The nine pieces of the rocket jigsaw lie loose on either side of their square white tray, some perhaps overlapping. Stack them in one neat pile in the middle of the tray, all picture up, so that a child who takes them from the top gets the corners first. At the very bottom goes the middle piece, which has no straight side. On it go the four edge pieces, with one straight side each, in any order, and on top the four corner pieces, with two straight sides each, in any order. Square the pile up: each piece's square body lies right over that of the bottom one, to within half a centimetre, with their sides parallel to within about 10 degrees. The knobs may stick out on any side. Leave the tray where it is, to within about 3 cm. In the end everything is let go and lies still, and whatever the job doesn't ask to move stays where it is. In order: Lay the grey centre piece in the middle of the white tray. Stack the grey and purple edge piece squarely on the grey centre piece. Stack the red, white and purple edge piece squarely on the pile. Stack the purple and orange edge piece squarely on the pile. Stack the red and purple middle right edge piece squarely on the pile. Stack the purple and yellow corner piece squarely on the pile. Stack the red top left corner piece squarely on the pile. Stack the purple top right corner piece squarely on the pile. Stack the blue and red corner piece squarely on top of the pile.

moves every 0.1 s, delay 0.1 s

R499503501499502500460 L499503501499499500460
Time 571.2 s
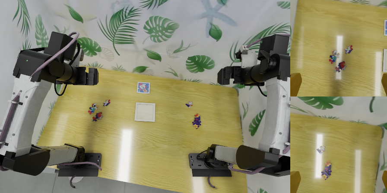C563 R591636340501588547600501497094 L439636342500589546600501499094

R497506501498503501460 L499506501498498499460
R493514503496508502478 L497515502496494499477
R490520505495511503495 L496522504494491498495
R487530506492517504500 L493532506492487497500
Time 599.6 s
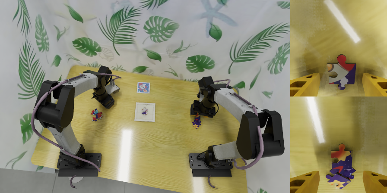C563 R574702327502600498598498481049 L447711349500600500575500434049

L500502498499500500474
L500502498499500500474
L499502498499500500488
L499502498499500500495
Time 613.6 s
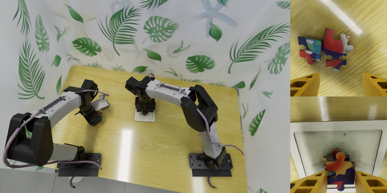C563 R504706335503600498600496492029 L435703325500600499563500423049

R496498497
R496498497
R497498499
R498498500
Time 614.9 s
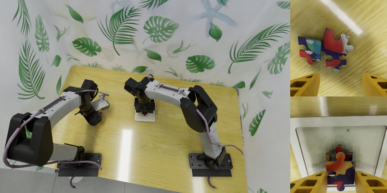C563 R503706334503600498600496492029 L435703325500600499563500423049

R499498502501500501516
R499498501501500501509
hold
hold
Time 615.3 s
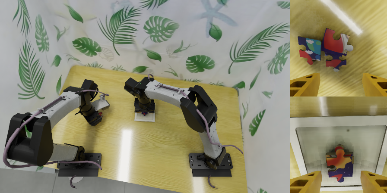C563 R503706334503600498600496492044 L435703325500600499563500423049

hold
R499494501501500501506 L499501500
R499490502502500502506 L498502500
R498477503504500505500 L497504500
R498464504506499507500 L496506500
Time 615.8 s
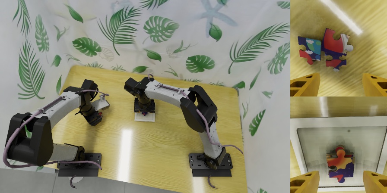C563 R502706334503600498600497492049 L435703325500600499563500423049

R506453501508497508500 L496509500
R515448498508494508500 L496511498500500500500
R533460490505489503500 L496513496
R547474484502485499500 L496515493
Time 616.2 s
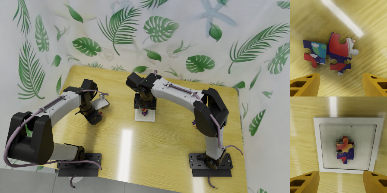C563 R502692335493600507600507495049 L435705327500600502564501423049

R562488480500481495500 L497515493
R569493478500478494500 L497514493
R574495474500474494500 L497512493
R577497473499471494500 L497510493
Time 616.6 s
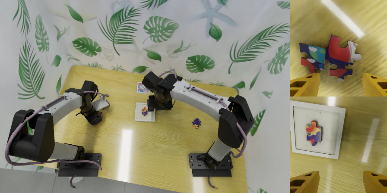C563 R524686328495600507599504513049 L435708327500600501564501423049

R579502471499469494500 L497509493
R578507471498468494500 L497509493
R574515470497468494500 L497508493
R570521471496468495500 L497507493
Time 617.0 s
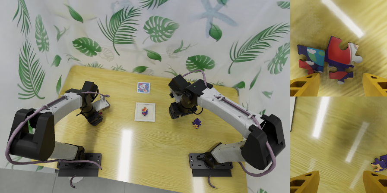C563 R549686321498600506593499536049 L435709327500600501564501423049

R562529473496469495500 L497506493
R555533474495470496500 L497506493
R542534479496474498500 L497505495
R533532482496478499500 L499503498
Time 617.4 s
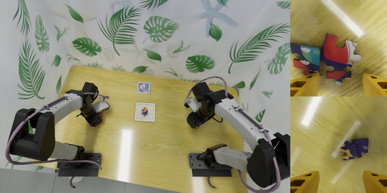C563 R567695315502600502585497553049 L434710325500600500564500423049

R520525486497483500500 L499501499
R511519488497487500500
R504511492498491501500
R502507492498495501500
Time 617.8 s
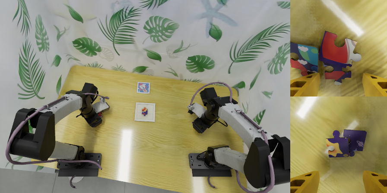C563 R573702312502600501576497565049 L434710325500600500564500423049

R502506493498497501500
R502506492
R501505493
R501505493
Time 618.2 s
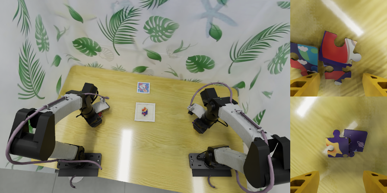C563 R574702312502600501575498567049 L434710325500600500564500423049

R500503495
R499502497
R499501498
hold
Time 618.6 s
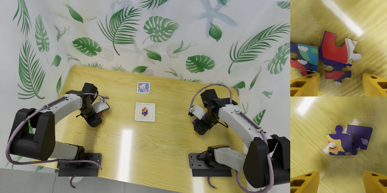C563 R574703311503600499574499567049 L434710325500600500564500423049

hold
hold
hold
hold
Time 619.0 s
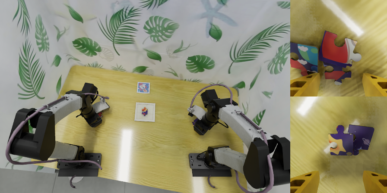C563 R574703310502600499574499567049 L434710325500600500564500423049

hold
L501502500
L500505500
L500504500
L500503500
L500503500
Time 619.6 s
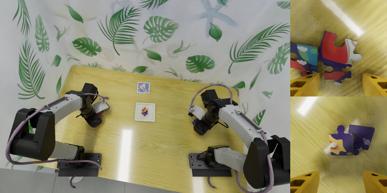C563 R574703310502600499574499567049 L434710325500600500564500423049

L501503500
L501503500
L500503500
L500503500
L500503500
L500503500
L500503500
L500503500
L500503500
L500503500
L500503500499500500474
L501503500499500500474
L500503499499500500488
L500503499499500500495
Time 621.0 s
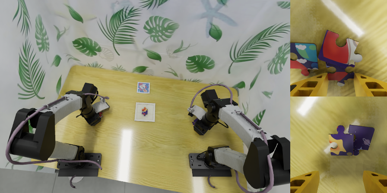C563 R574703310502600499574499567049 L434710325500600500564500423029

L500503499499500500495
L500503498499500500495
L501498502502500499505
L502492505505500499500
L503479508509499498500
L505466510512499497500
L515455509511495496500
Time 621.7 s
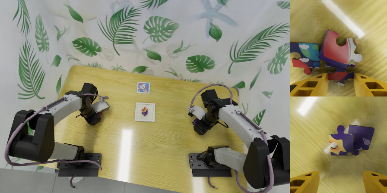C563 R574703310502600499574499567049 L434709326501600504564502423029

L525451508507492496500
L542455513506486495500
L553461515505481495500
L564470512502474495500
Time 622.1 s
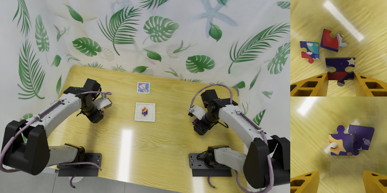C563 R574703310502600499574499567049 L442697326502600507567503426029

L570479510498469495500
L575483509497465497500
L578485509497463497500
L578487509498463498500
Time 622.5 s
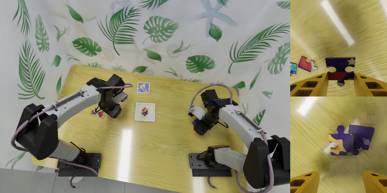C563 R574703310502600499574499567049 L468693329502600503584500446029

L576489508498463499500
L569494507499465500500
L564498507500468500500
L551503505500473500500
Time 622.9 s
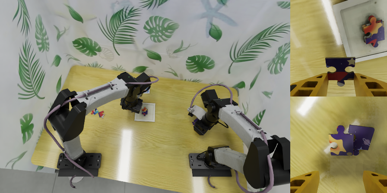C563 R574703310502600499574499567049 L489694331500600500595500470029

L542506504501478500500
L527504502501485499500
L517502502502490499500
L511501502502494499500
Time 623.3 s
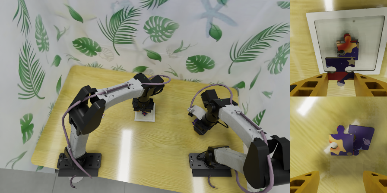C563 R574703310502600499574499567049 L499700331497600498599503490029

L510503503502496498500
L509506501502498498500
L507507500
L503509497
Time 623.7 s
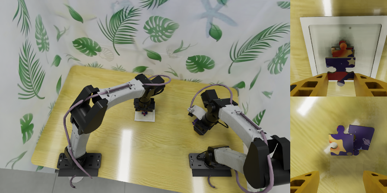C563 R574703310502600499574499567049 L501701333500600500600500493029

L501509496
L501508496
L502506496
L502504496
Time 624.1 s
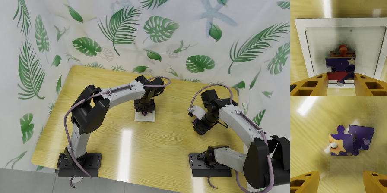C563 R574703310502600499574499567049 L501705333500600500600500493029

L502503496
L502502497
L503501497
L502500497
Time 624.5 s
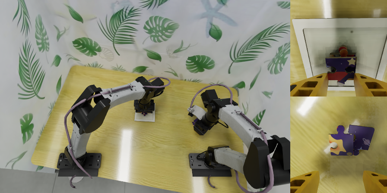C563 R574703310502600499574499567049 L501706333499600500600501493029

L502500497
L503500497
L502500497
L502499497
L502499498
hold
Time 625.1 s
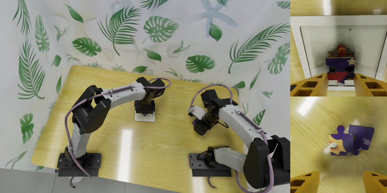C563 R574703310502600499574499567049 L502706332499600499600501493029

hold
hold
hold
L500499500500500500516
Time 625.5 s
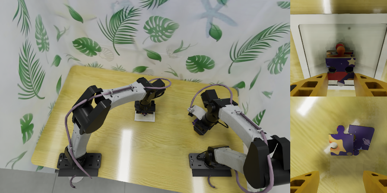C563 R574703310502600499574499567049 L502706332499600499600501493029

L500499501500500500516
L501499501500500500509
hold
L501498501
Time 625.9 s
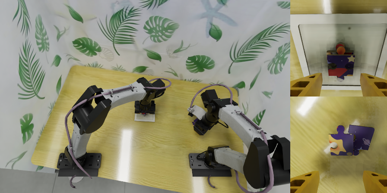C563 R574703310502600499574499567049 L502706332499600499600501493044

L501498501
R500503500500499500500 L502493502502500498506
R500506500500498500500 L503489503502500497506
R500510499 L503476503504500495500
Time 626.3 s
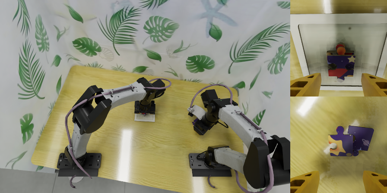C563 R574704311501600500574499567049 L502706332499600499600501493048

R500513498499497499500 L503463505506500492500
R500514497498498499500 L493450506508497490500
R501515496497498499500 L482441506508495489500
R501512497497498499500 L459451502505491493500
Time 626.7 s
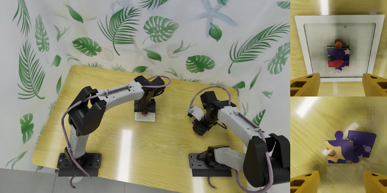C563 R574707311501600502573498568049 L502698332504600503600496494049

R501510497498498499500 L440467501502488498500
R500508497 L425485499499485502500
R501507497 L420494497499484502500
R501505497 L417503496498484503500
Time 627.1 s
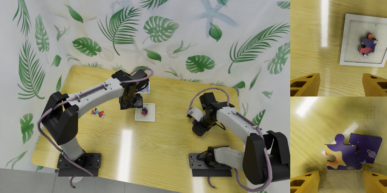C563 R574710311501600502573498568049 L480689332505600505599495510049

R501503497 L417510495498484503500
R499503499 L423518495497487503500
R497503501 L430524495498489502500
R496503503 L444525496499493501500
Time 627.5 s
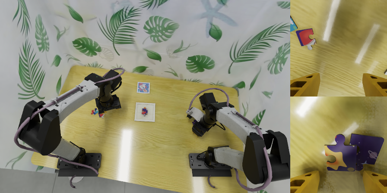C563 R574710311501600501573498568049 L457694331501600501596499529049

R496502504 L454524494499495501500
R494501506 L472517496
R493502507 L484512496
R493502507 L492505498
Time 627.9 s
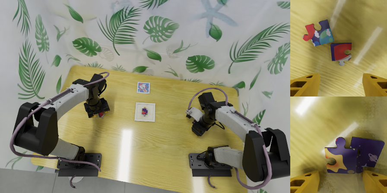C563 R573710312502600501572498569049 L444702330500600498593501537049

R492502507 L493502497
R494502506 L494501497
R495502504 L495501497
R496503503 L495500498
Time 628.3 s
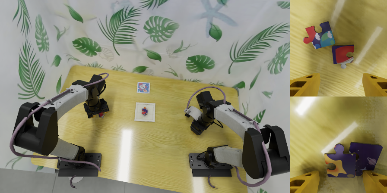C563 R572710313502600501572498569049 L443703329500600498593501536049

R496503503 L495500498
R496503503 L497499499
R496503503 L498498500
R496503503
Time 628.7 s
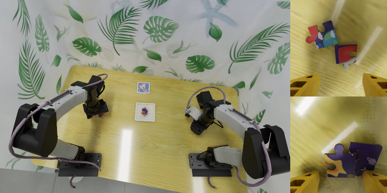C563 R572710313502600501572498569049 L442703329500600499594500535049

R496503503
R496503503
R496503503
R496503503
R496503503
R496503503
R496503503
R496503503
R496503503
R496503503
R495502503
R495501504
R495501504
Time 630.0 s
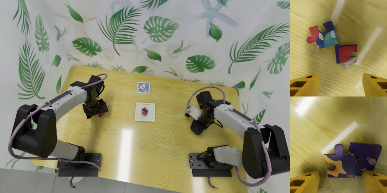C563 R572710313502600501572498569049 L442703329500600499594500535049

R495501505
R494501505
R494501505
R495502504
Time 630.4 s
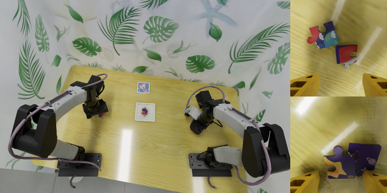C563 R572710314503600501572498569049 L442703329500600499594500535049

R496502504
R496502503
R496503503
R496503503
R496503503
R496503503
R496503503
R496503503
R496503503
R496503503
R496503503
R496503503
R496503503
R496503503
R496503503
R496503503
R496503503499501501495
R496503503499500501495
R496503503499500500492
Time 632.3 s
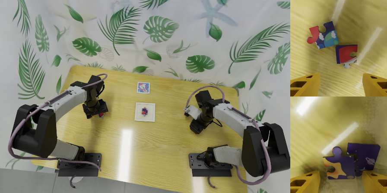C563 R571710314502600501572498569046 L442703329500600499594500535049

R497503502498500500492
R498503502498501500492
R498503501498501499492
R498503500498500499492
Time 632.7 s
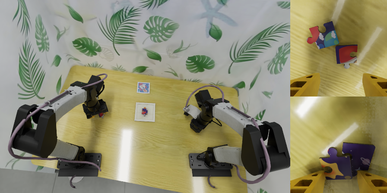C563 R571710315501600501572498569035 L442703329500600499594500535049

R499503499498500500492
R500503499498500499493
R500503498498500500495
R500503498499500500495
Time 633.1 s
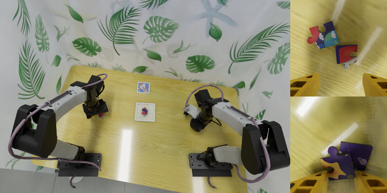C563 R571710315502600501572498569029 L442703329500600499594500535049

R500503498499500500495
R500503498498500500506
R500503498
R500503498
R500503498
R500503498
R500503498
R500503498
R500503498
R499503498
R499503498
R500503498
R500503498
R500503498
R500503498499500500514
R499503498499500500511
R500503498498500499506
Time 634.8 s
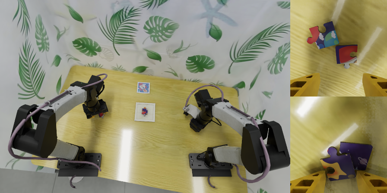C563 R570710315501600501572498569038 L442703329500600499594500535049

R500503497
R500503497
R500503497
R500500499500500500509
R500497501502500500509
R499491504507499501505
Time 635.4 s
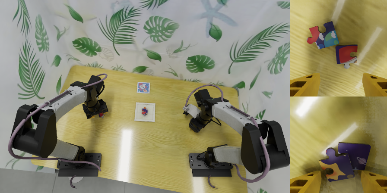C563 R570710316502600501572498569047 L442703329500600499594500535049

R498484508511498502500
R501479506510492501500
R504479501505486500500
R506484494497481498500
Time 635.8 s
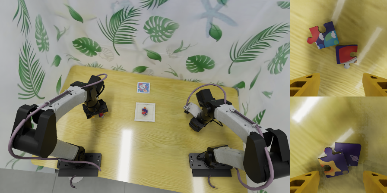C563 R570707317501600509571494571049 L442703329500600499594500535049

R507487494493479498500
R504488501496483499500
R502492504498487500500
R501492505501492500500
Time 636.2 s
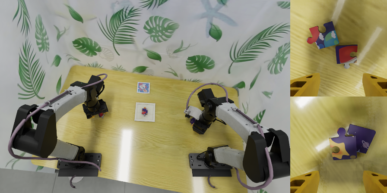C563 R572705313502600500558499581049 L442703329500600499594500535049

R501492506502495501500
R501492506502497501500
R500492506
R499492506
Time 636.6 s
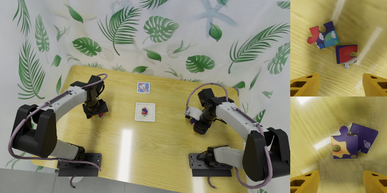C563 R573705313502600499554500584049 L442703329500600499594500535049

R499494506
R500496503
R500497502
R499498501
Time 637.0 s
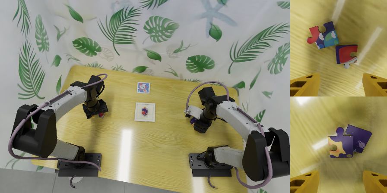C563 R573704314502600500553499585049 L442703329500600499594500535049

R499498501
hold
hold
hold
